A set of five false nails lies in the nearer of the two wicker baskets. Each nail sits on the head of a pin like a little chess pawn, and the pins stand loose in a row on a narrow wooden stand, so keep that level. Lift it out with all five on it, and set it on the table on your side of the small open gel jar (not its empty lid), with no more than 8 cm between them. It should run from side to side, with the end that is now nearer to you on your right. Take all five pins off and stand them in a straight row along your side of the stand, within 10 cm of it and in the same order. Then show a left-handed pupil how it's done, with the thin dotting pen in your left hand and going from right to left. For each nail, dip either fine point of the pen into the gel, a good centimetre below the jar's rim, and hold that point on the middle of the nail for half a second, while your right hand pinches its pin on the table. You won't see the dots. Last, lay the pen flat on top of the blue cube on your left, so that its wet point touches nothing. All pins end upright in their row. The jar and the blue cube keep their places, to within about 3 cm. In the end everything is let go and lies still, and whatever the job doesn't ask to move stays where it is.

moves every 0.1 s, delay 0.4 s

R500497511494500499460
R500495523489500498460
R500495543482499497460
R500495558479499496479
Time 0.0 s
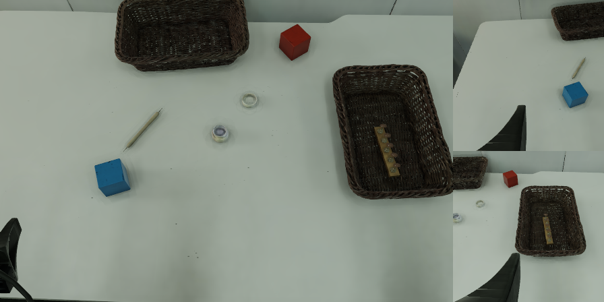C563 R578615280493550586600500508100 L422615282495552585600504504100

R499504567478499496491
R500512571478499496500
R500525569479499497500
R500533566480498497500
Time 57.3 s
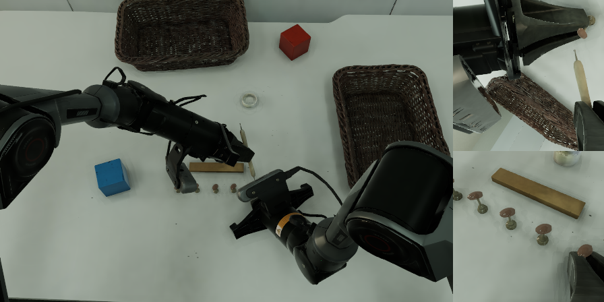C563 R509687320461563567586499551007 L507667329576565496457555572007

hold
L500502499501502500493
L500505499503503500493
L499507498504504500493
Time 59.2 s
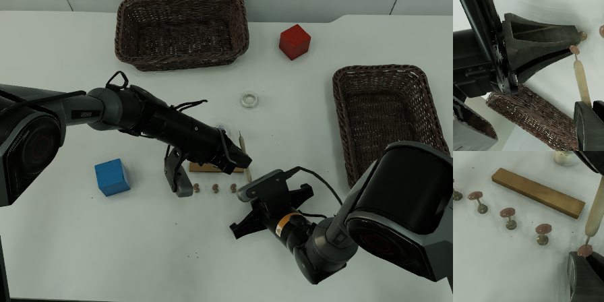C563 R509687320461563567586499551007 L506670327574567494460552576007

R500500500500500500513 L502484506501500498493
R500500500500500500513 L504469510501501497493
R507495494502502500509 L497471519503500499493
R514489488504503501500 L489478524504500501493
R510489486503502501500 L475489540508498504493
R502491487502502501500 L467493553512496506493
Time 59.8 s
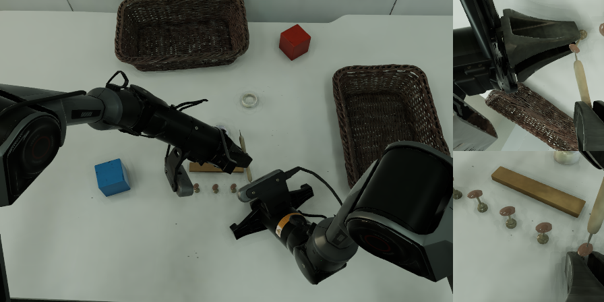C563 R509687319461564566586499551018 L507668329575566495460552576007

R483493495502501502500 L465495556513496506493
R470493500503501502500 L465496553512496507493
R470495512503501502500 L473501540509498506493
R476498520503502501500 L480506529507499504493
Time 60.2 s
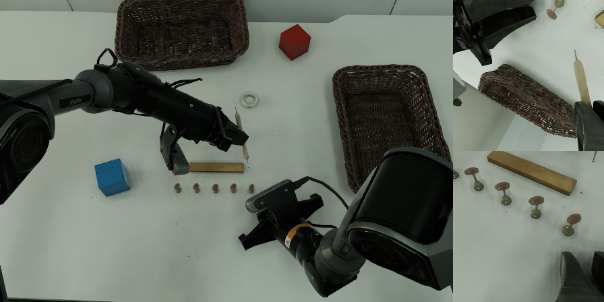C563 R513687313463565566586498550019 L502663341574568502458544579007

R481501523502501501500 L488515514503499502493
R483501524502500500500 L494521503500499501493
R487500516502499501500 L500521498
R490499506 L504520496500501500493
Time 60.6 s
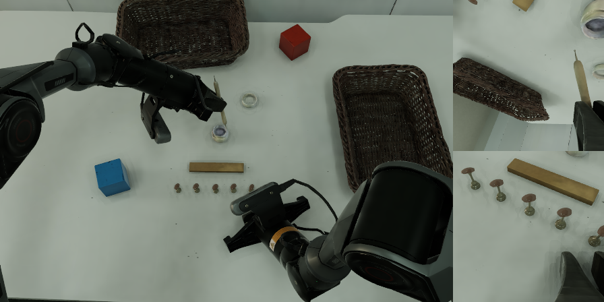C563 R505686314462564567586499550019 L493663355570571512453533582007

R493498502 L500514498
R494497503 L496508499501501501493
R495496504 L495503500
R495496504 L496500501
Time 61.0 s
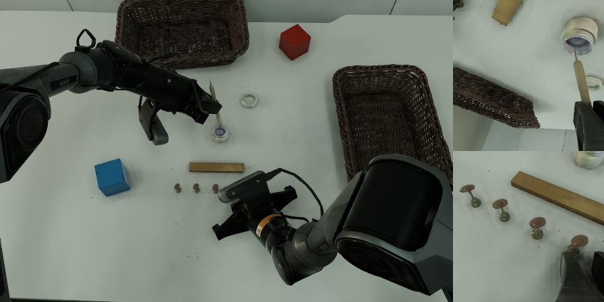C563 R501688319462564567587499550019 L492670356569571512452532582007

R495496504 L497499501
R496496504 L497500500
R497497503 L497500501
R498498502 L497499501
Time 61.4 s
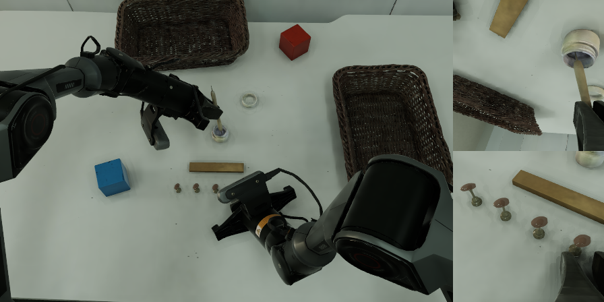C563 R501688319462564567587499550019 L492672355569571512454531583007

R499498502 L498499501
R499498501
hold
hold
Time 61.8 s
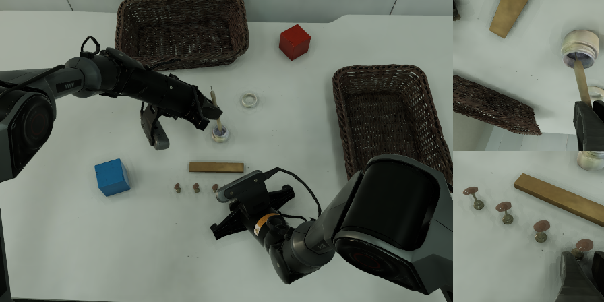C563 R500687319462563567586499550019 L492672355569571512453531583007

hold
hold
hold
R500500500499500500486 L501483501
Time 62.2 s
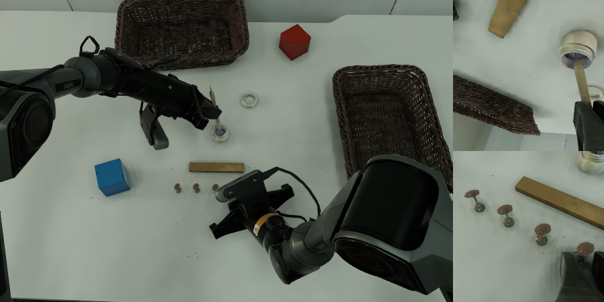C563 R500687320461562568586499551019 L491672355569572512453531583007

R500500500499500500486 L503467503501501498493
R500500500499500500494 L505466496499502498493
L508472487497503498493
R500499502501500501500 L511484476493502497493
R499497503 L513492469491502495493
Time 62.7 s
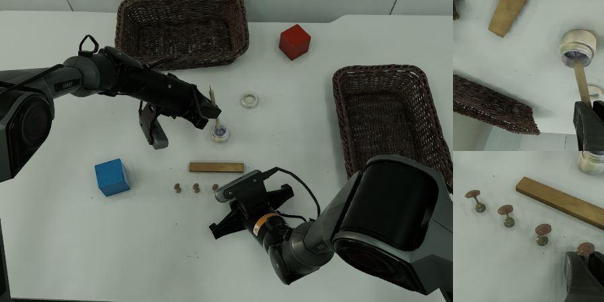C563 R500687320461562568586499551007 L491669356568572512453531582007

R500499502 L517499455487502493493
R501502500499500500500 L519501446485501491493
L520500445485501491493
L519500449486502492493
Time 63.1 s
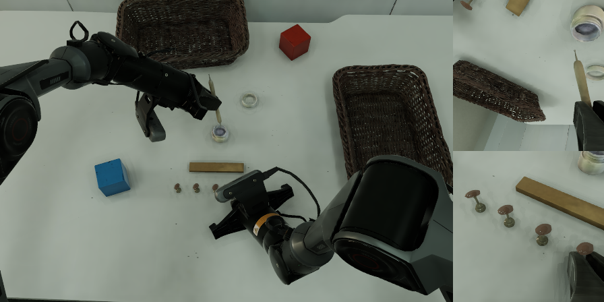C563 R500687320461562568586499551006 L492662351570571509454535582007

L514506464491501494493
L508514477495500497493
L502512489
L498509497500500500493
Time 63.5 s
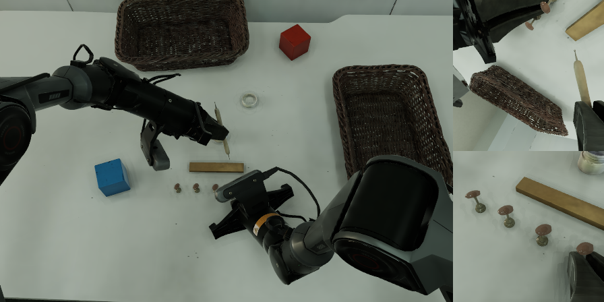C563 R500687320461562568586499551007 L497664335575567498456551574007

L499505499
L500504500
L501503499
L501503499
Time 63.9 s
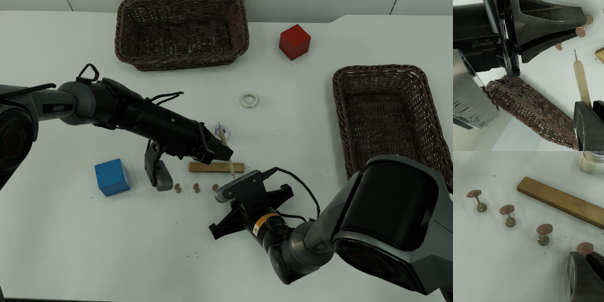C563 R499687319461562568586499551006 L498666329576565495458554573007

L501503499
L501503499
L501503499
hold
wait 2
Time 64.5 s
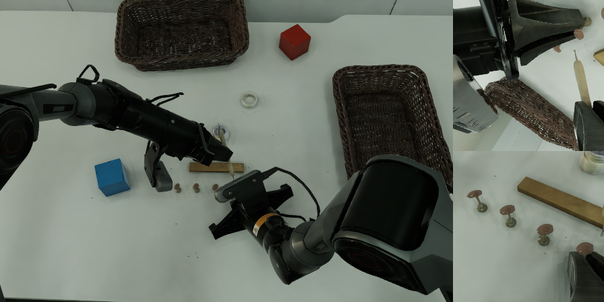C563 R499687319461562567586499551006 L497667329575565495458554573007

hold
hold
L499501499501501501493
L498502498502503501493
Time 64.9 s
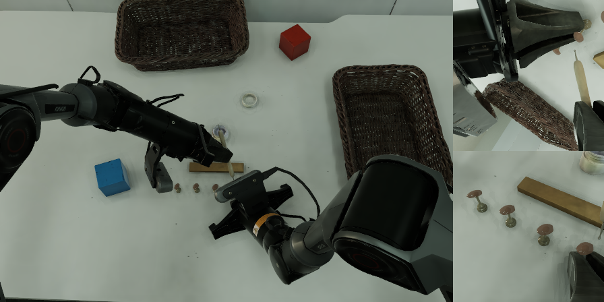C563 R499687319461562567586499551006 L498667329576565495458554573007

L498502498502503501493
L498502498502503501493
L498502498
L499501498
L499501498
L499501498
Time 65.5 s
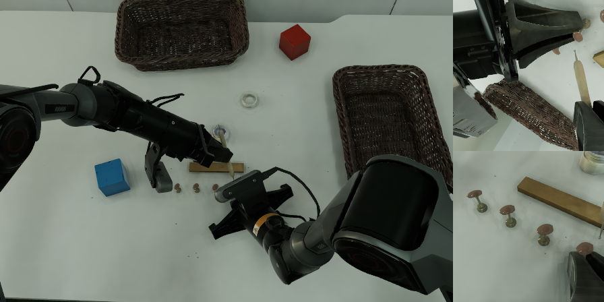C563 R499687319461562567586499551006 L498667329576565495459553574007

L499501499
hold
hold
hold
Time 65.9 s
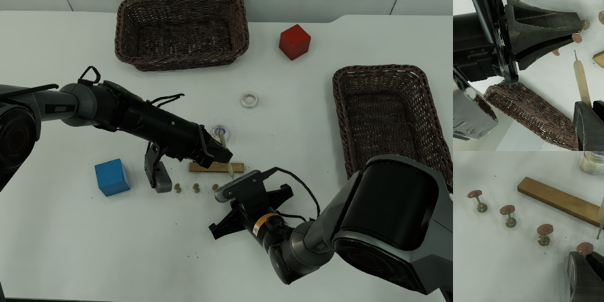C563 R499687319461562567586499551006 L497668329575566495459553575007

hold
L500502500
L500505499500501500493
L500506498
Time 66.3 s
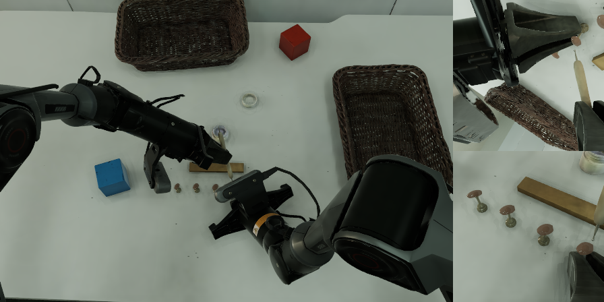C563 R499687319461562567586499551006 L497668328575566494460552575007

L500506498
L500504499
L500502500
hold
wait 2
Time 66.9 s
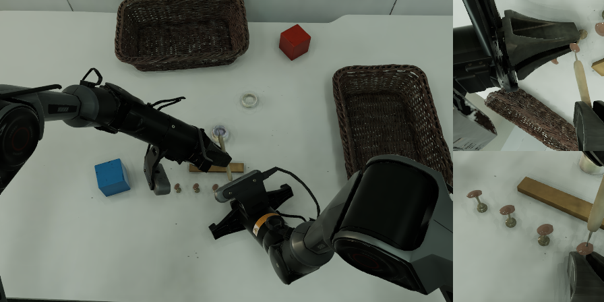C563 R499687319461562567586499551006 L497670328574566493461552576007

hold
hold
hold
hold
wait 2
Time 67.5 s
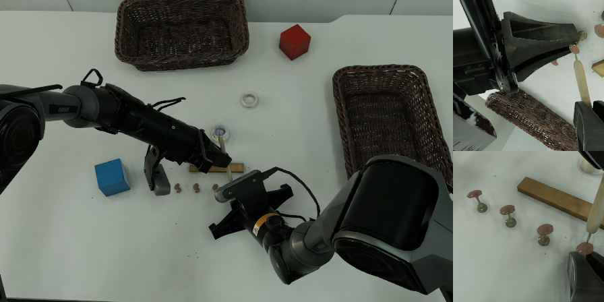C563 R499687319461562567586499551006 L497670328575566493461552576007

hold
R500500500500500500514 L501487504500501500493
R500500500500500500514 L502473508501502499493
R507495493501501500508 L498475520504501501493
R513487488504502502500 L495481530507499503493
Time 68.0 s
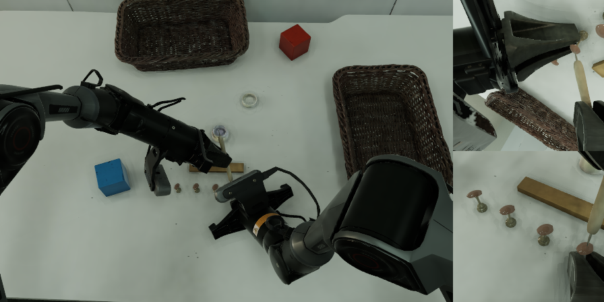C563 R499687319461562567586499551006 L497670328575566493461552576007

R507487486503502502500 L489488543510498505493
R493486487503501503500 L486490554513497506493
R478489492503500502500 L485492557514497506493
R471491495502499502500 L485494554513497506493
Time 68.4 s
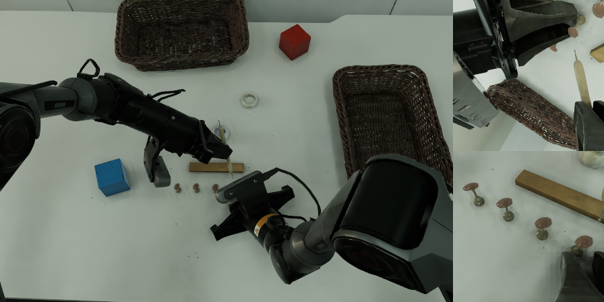C563 R502688318462564567586498550019 L497665333574567495460550577007

R471493507502500502500 L490500540510498504493
R476496516 L494504529508498503493
R480498521 L497513513504499502493
R481498522503499501500 L497520503501500502493
